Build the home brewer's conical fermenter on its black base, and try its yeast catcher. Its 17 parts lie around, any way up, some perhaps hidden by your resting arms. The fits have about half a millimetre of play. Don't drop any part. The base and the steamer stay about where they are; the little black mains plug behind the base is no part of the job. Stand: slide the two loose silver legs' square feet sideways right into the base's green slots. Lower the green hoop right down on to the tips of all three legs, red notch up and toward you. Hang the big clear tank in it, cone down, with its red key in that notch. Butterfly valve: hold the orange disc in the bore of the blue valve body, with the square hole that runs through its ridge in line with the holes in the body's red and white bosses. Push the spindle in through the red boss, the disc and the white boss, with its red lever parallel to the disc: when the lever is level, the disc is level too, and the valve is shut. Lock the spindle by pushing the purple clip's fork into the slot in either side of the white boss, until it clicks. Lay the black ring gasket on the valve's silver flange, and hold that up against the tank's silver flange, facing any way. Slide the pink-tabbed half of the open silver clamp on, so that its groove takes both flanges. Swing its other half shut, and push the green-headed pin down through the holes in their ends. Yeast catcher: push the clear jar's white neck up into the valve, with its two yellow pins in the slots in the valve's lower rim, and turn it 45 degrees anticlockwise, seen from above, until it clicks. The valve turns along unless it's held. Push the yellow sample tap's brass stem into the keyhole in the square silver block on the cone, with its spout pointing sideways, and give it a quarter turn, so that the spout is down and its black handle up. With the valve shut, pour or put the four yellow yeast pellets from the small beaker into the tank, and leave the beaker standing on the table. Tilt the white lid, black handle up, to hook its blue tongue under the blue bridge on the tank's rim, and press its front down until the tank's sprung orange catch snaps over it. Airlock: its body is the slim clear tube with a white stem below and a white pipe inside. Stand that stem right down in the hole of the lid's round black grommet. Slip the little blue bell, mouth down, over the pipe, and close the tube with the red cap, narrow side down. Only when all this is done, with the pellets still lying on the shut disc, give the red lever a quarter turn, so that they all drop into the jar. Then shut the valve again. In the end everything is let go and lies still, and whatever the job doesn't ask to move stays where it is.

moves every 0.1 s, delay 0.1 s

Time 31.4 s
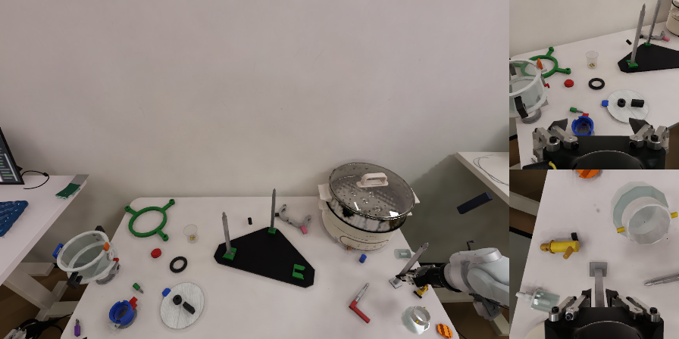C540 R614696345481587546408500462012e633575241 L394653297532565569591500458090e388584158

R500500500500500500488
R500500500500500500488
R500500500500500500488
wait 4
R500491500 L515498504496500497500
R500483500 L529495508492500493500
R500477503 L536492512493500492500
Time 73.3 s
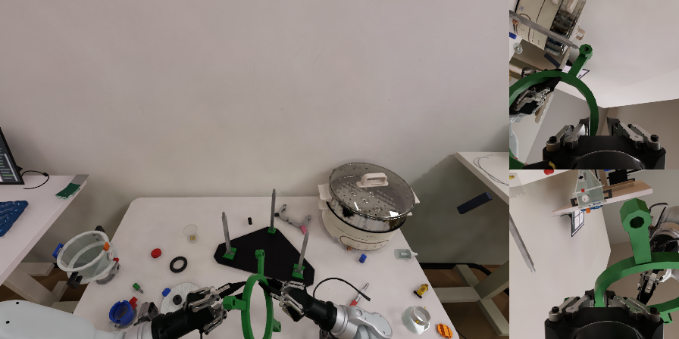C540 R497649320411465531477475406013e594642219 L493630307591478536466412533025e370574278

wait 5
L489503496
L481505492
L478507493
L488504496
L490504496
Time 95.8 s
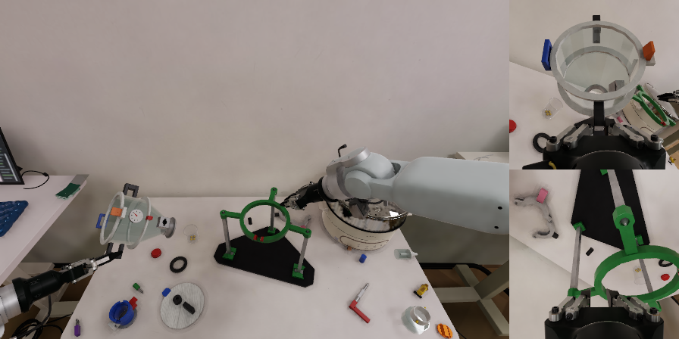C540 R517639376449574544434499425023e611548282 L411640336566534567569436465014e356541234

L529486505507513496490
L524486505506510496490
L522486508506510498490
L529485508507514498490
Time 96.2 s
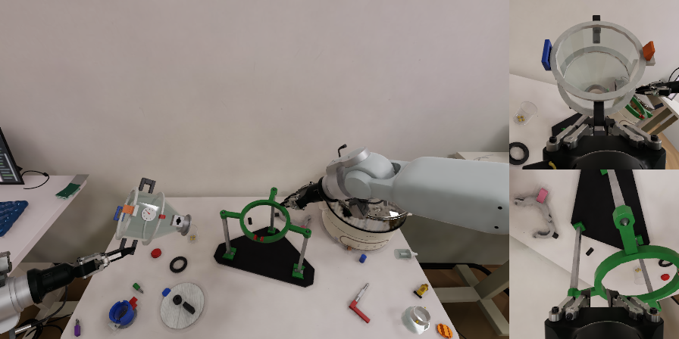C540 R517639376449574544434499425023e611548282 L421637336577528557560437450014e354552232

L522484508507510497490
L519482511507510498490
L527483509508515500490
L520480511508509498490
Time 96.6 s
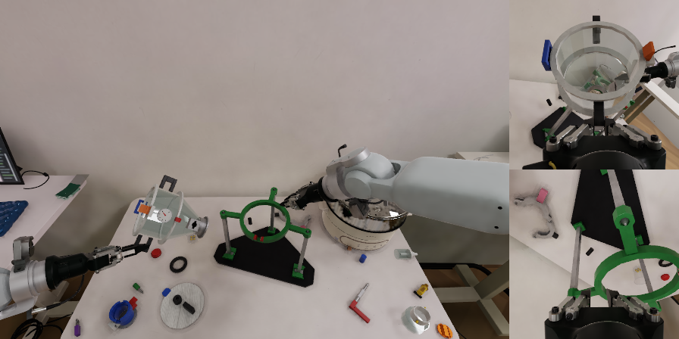C540 R517639376449574544434499425023e611548282 L432635336588525542547440435014e353571228

L517476515508508499490
L524480510508514501490
L532476510509517501490
L529474512510516502490
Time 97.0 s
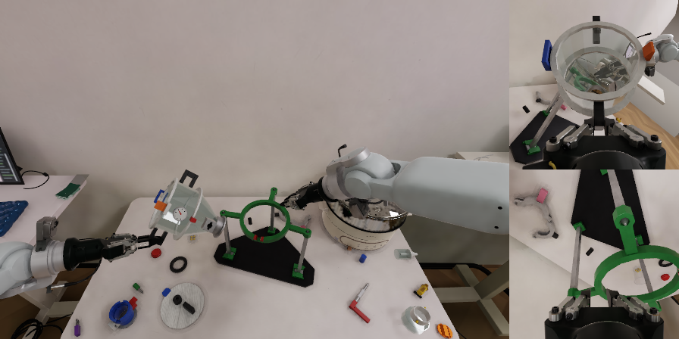C540 R517639376449574544434499425023e611548282 L441630339593523527536448423014e357592232

L526475511510516503490
L526478510509516504490
L525478510509516506490
L524478508509516507490
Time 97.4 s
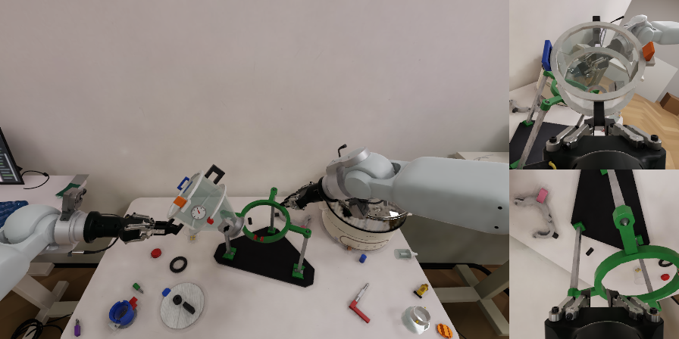C540 R517639376449574544434499425023e611548282 L452624342595529508520460411014e362600247

L523478508509515507490e509489543
L522479508509515508490e508483542
L520481507509514510490
L521481507509514510490
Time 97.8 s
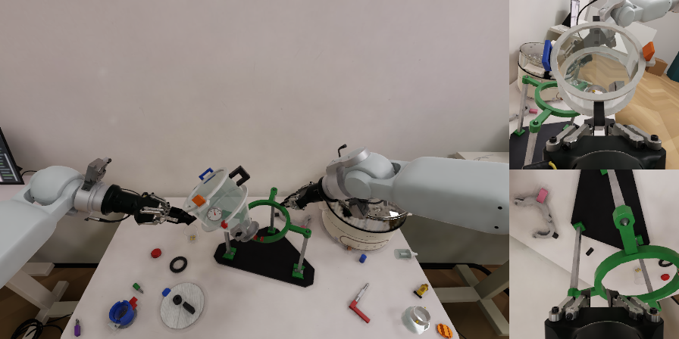C540 R517639376449574544434499425023e611548282 L460618345591542493505472404014e367596263

L521481508509513511490
L522480510509512511490e513470539
L522479513509512512490e513458538
L521481515509511513490
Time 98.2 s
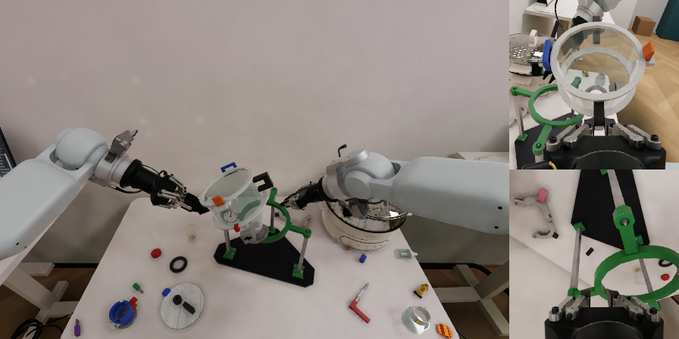C540 R517639376449574544434499425023e611548282 L468613348580558484492484402014e374586279

L522482520509510514490
L521482523509509514490e525441536
L519482528509508514490
L516482531509507514490
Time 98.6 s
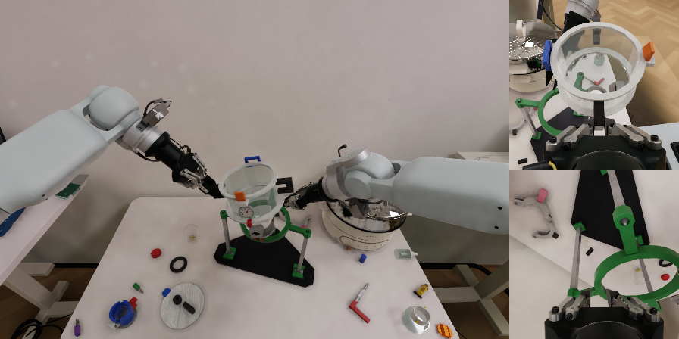C540 R517639376449574544434499425023e611548282 L478607357564574482480493402014e383567292

L510487523506505510490e528455519
L508488523505504508490
L507492526505503509490
L509491524505503508490
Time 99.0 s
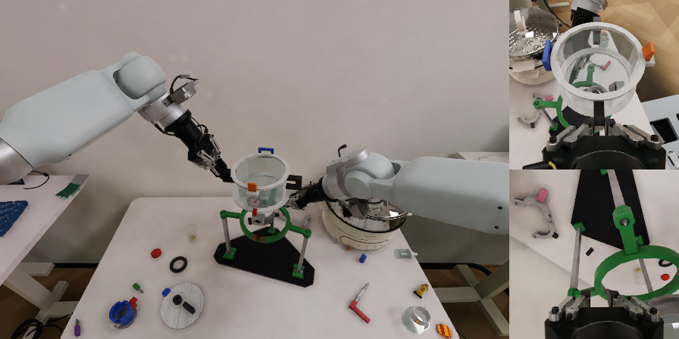C540 R517639376449574544434499425023e611548282 L482604366552584484474498404014e395551300

L505492515503502505490
L499502508e509485501
L499509503
L499511501
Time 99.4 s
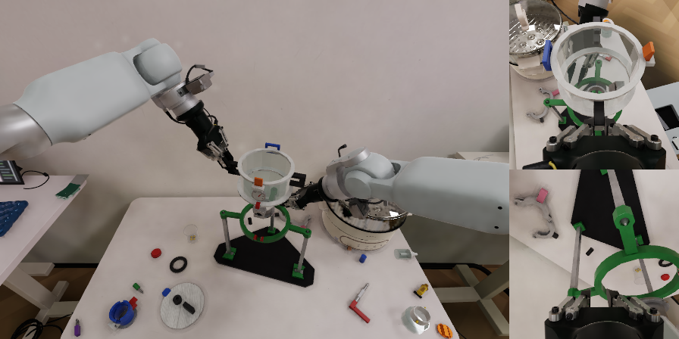C540 R517639376449574544434499425023e611548282 L483605370547587486472500404014e403544302

L501509500
L500508500e501494499
L500507500e501491498
L500505500
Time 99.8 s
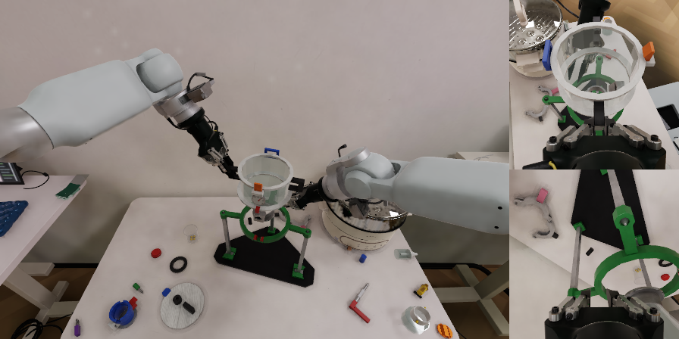C540 R517639376449574544434499425023e611548282 L483609370547587486472499404014e403543302

L501505500
L502504500
L502502500
L501500499e501494499
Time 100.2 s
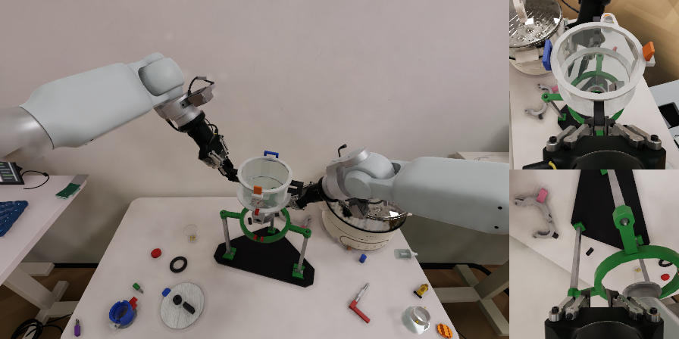C540 R517639376449574544434499425023e611548282 L483610371547587486472499404014e403542302

Le501494499
L500498500
L502497501
L501498500
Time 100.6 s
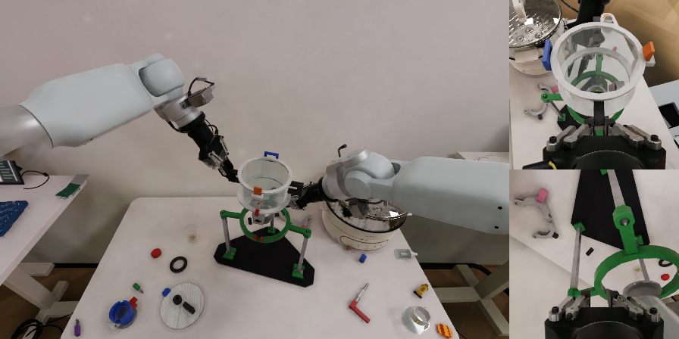C540 R517639376449574544434499425023e611548282 L484610371547587486472500404014e404541302

hold
hold
hold
hold
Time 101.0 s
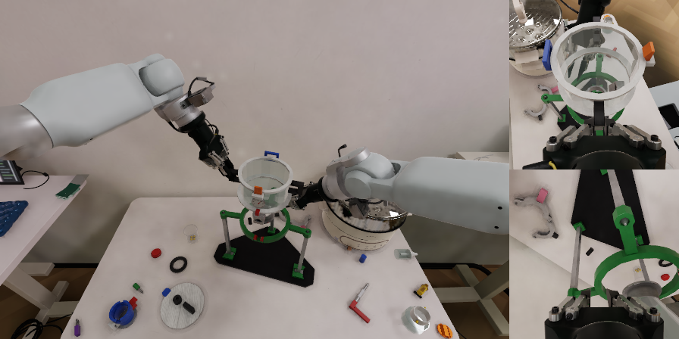C540 R517639376449574544434499425023e611548281 L484610370548587486472499404014e404541302

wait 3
R514503501
R528507503
R535500499501499501500
R532491491501497503500
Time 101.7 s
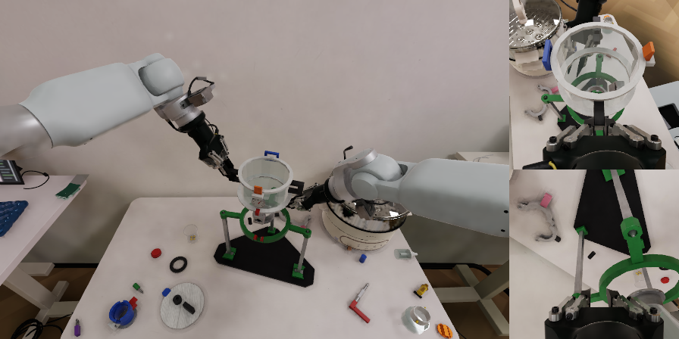C540 R524641375448574542436499423023e614549277 L484610370548587486472500404014e404541302

R524474478503493505500
R519463470504490506500
R516456466504489506500
R516455467504489506500
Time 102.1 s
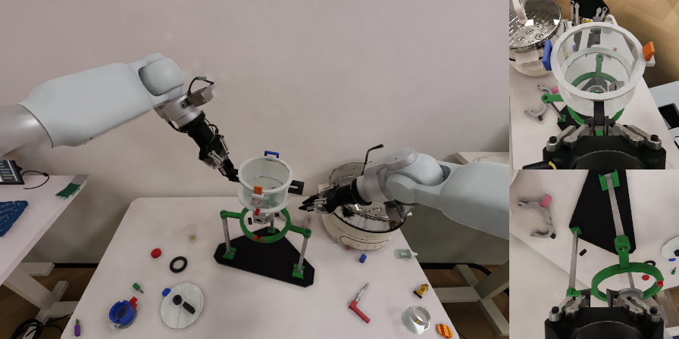C540 R530629363437568536448497415023e623549264 L484610370548587486472500404014e404541302

R515454466504489507500e522512457
R515455466504489507500e520516458
R515455467505489507500
R515455467505489507500
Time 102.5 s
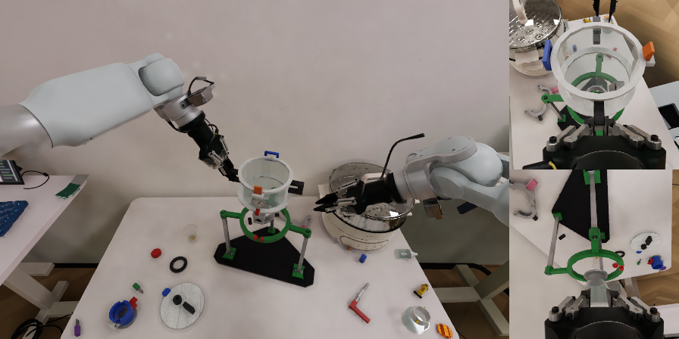C540 R535612348425561527465498406023e630552249 L484610370548587486472500404014e404541302

R515455467504489507500
R515455467505489507500
R510472483504495504500
R506488497
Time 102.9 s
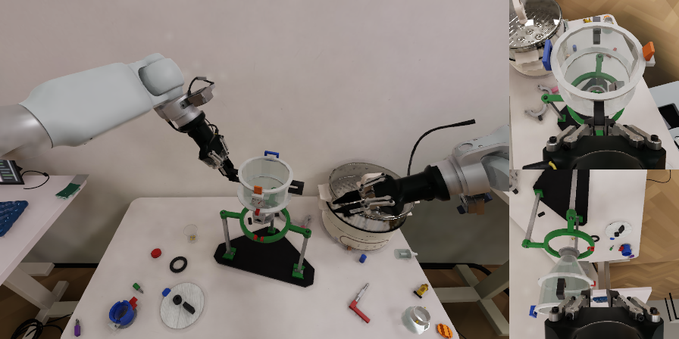C540 R539597336417553518478500402023e633556239 L484610370548587486472500404014e404541302

R501498500
hold
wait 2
L502512500500501499490
L503523499500501497490
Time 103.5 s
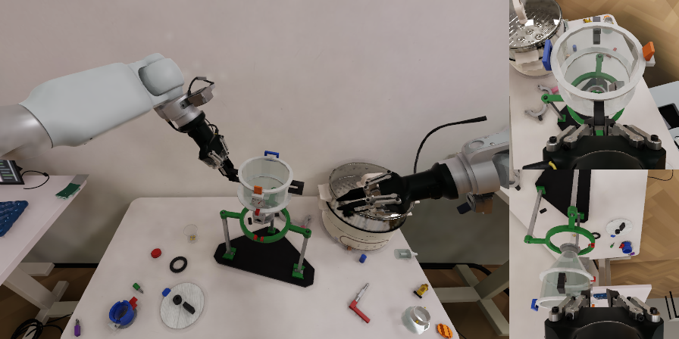C540 R539597336418553519478500402023e633557238 L484611371548587486471501404014e403542302

L502533498
L501533498
L501533499
L500532498
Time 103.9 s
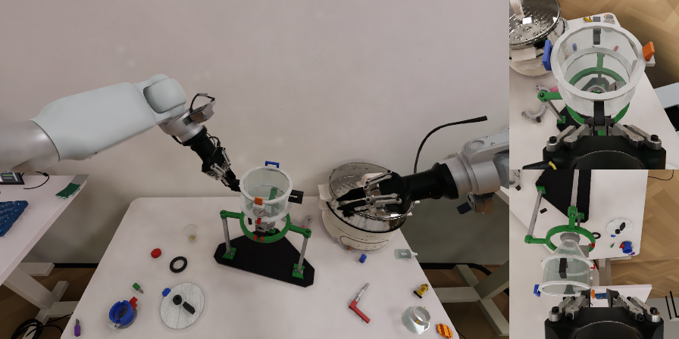C540 R540597336418553519478500403024e633557238 L485623371550585486471501404014e403547303

L500522498e504503503
L500517499e505501502
L499516500
L500516500
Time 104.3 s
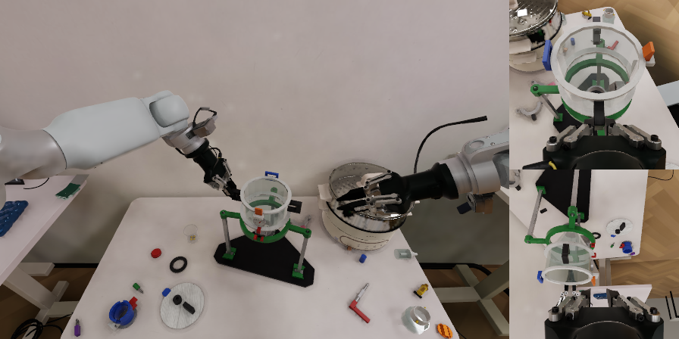C540 R540597336418553519478500403024e633557238 L485630370550585486471501404014e403549304

L500515499
L500513499
L500511500
L500510500
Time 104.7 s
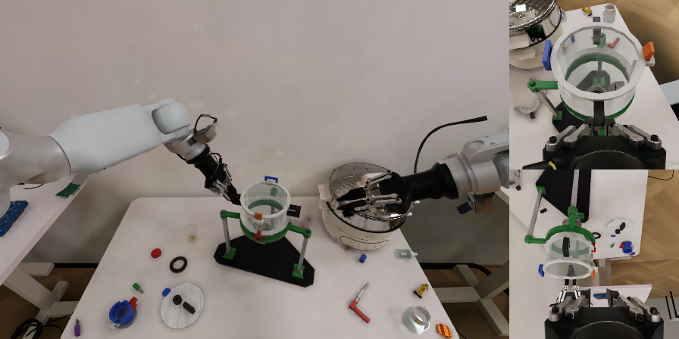C540 R540597336418553519478500403024e633557238 L484635370550585485471500404014e403551304

L500509500
L500509500e505499502
L500509500e506498502
L500505500
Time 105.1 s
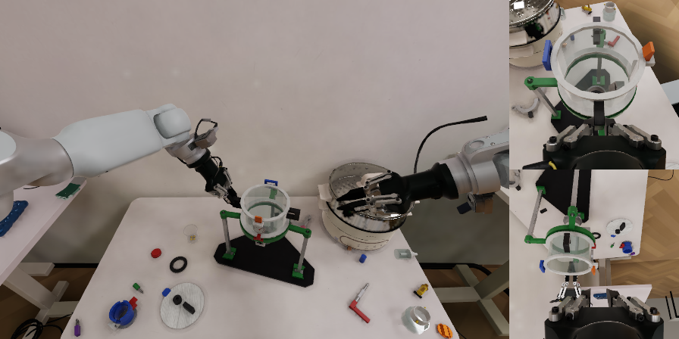C540 R540597336418553519478500403024e633557238 L484638370550585485471500404014e404551305

hold
hold
hold
L501501500500500501514
L500501500500500501514
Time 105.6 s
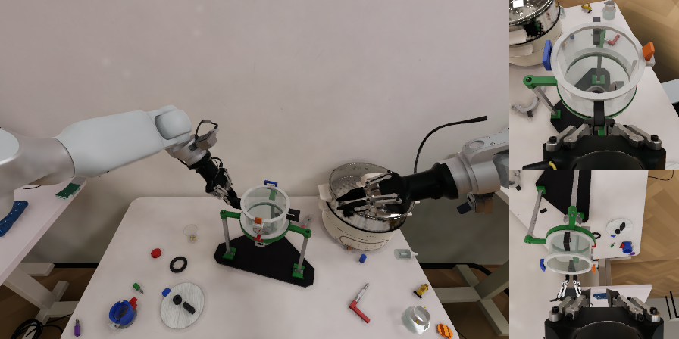C540 R540597336418553519478500403024e633557238 L485638370550585485471500404014e404551305

L500501500500500500512
L498503500
L498503500
L499502499
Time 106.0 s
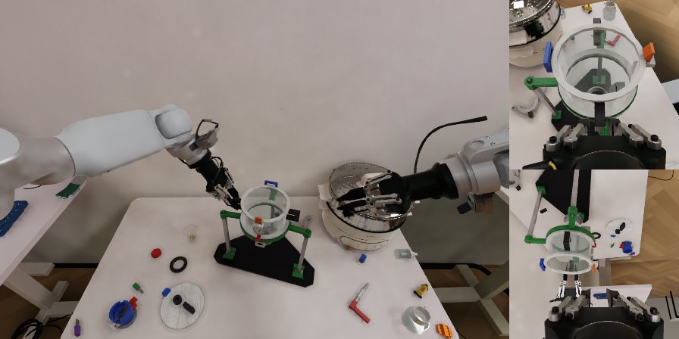C540 R540597336418553519478500403024e633557238 L485638370550585485471500404026e405551305

hold
hold
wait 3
L490484503500500500540
L480468505500500500540
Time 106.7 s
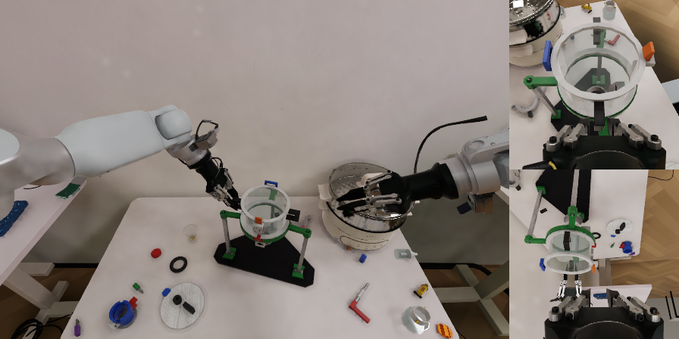C540 R540597336418553519478500403024e633557238 L484637369550585484471499404036e403550304

L471476502501497500540
L469494493501494500524
L479505488499496501513
L483509486499497500505
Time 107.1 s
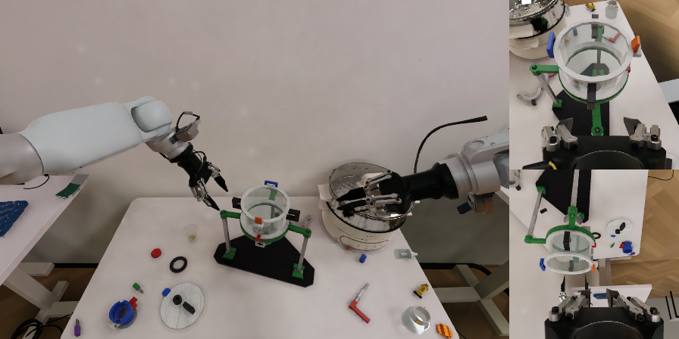C540 R540597336418553519478500403024e633557238 L472632369550586488477499403078e395547299

L482513484500495500500
L472519481500493501500
L485511486500497500500
L487510486500497500500
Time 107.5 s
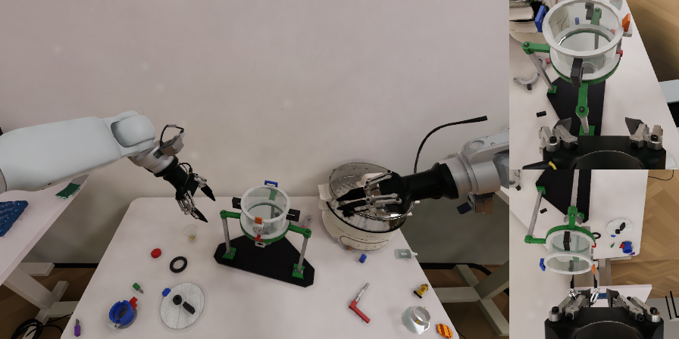C540 R540597336418553519478500403024e633557238 L464638363551586491484500401079e385548292

L481514485500495500500
L473519481499493500500
L485512488500497500500
L486512487500497500500
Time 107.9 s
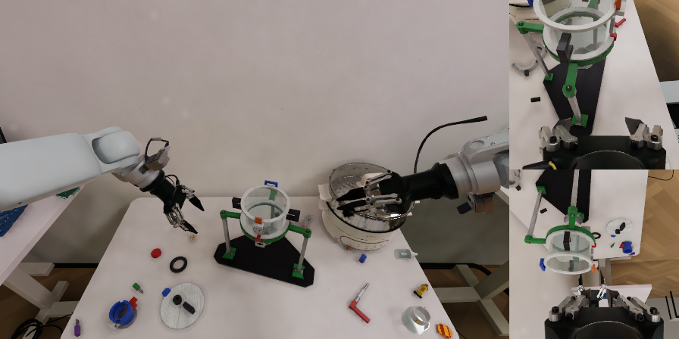C540 R540597336418553519478500403024e633557238 L456644359551586495491500400079e378549285

L482515485500495500500
L473519480499493500500
L475519480499494500500
L475520480499494500500
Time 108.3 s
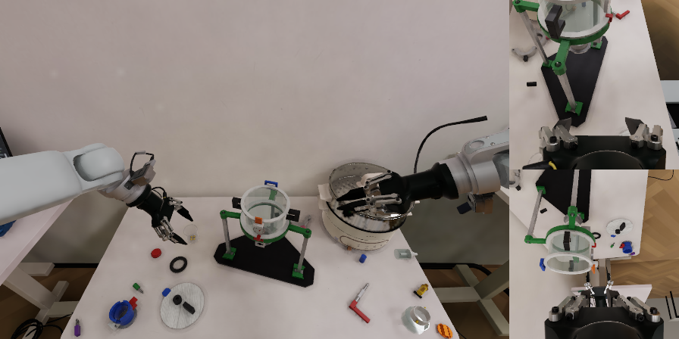C540 R540597336418553519478500403024e633557238 L447650353551586500500500400079e370552277

L475520480500493500500e480514473
L475520480500493500500e480515471
L477519480499494500500
L477519481499494500500
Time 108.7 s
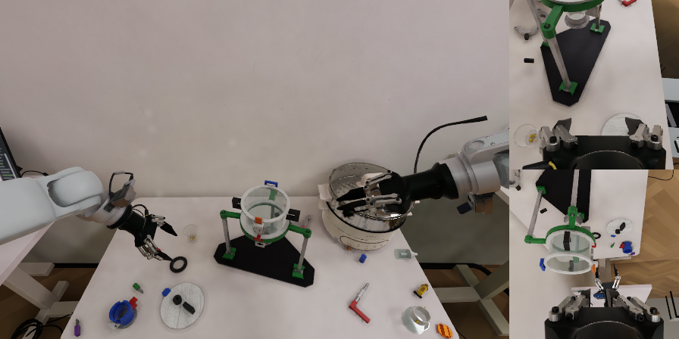C540 R540597336418553519478500403024e633557238 L436658346550586505509500400079e363556268

L486512488500496500500
L485513487500496500500
L481515486500495500500
L473520480499493500500
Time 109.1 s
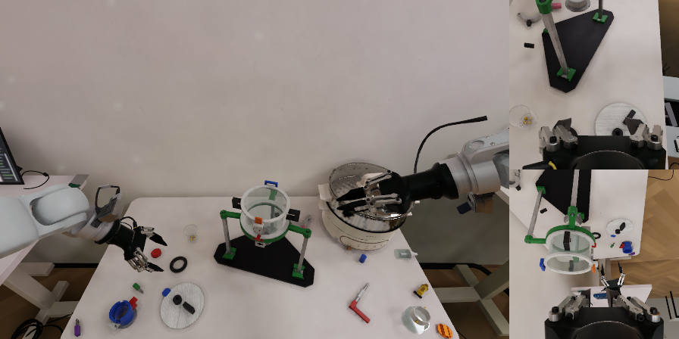C540 R540597336418553519478500403024e633557238 L428664341550586509517500401079e359559259

L475520480499493500500
L475520481500494500500
L475520481500494500500
L485512488499496500500
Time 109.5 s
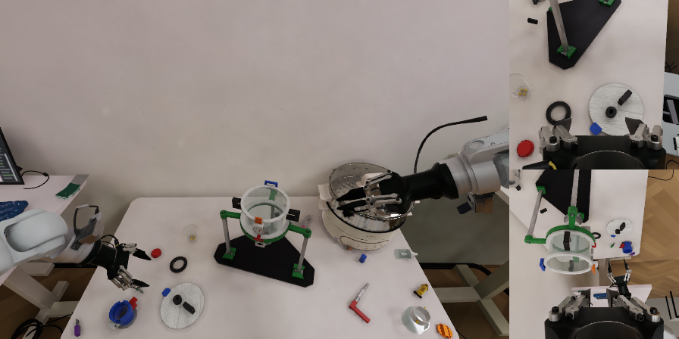C540 R540597336418553519478500403024e633557238 L417672334548586514526501403079e356561250

L486512488499496500500e496508484
L480515486500495500500e495508479
L473521480500492500500
L474520482500493500500
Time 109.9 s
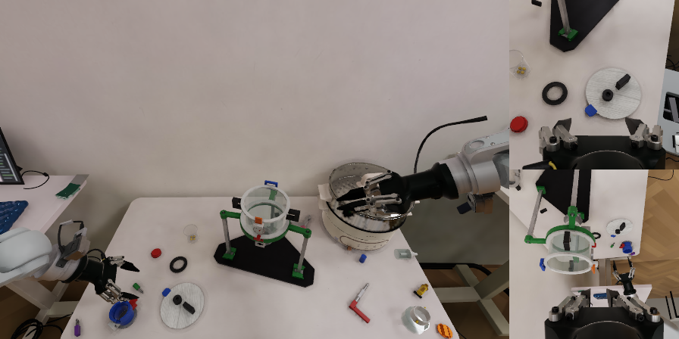C540 R540597336418553519478500403024e633557238 L409678329547587517533501406079e354564243

L475520481499494500500
L476519483499494500500
L483512488500495500500
L487510490500496500500
